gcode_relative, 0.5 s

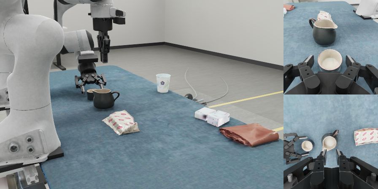R 327 -17 211, 0 0 -100, -18 -98 0, 23. L 321 114 38, -14 -84 -53, -99 17 0, 76. Camera -118 -1101 427, 47 83 -30, 87 -50 0

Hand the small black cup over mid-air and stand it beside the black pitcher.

T1 G91 G1 X0.0 Y0.0 Z0.0 A0.0 B0.0 C0.0 S23.4
T2 G91 G1 X2.2 Y38.7 Z83.2 A0.0 B0.0 C0.0 S76.2
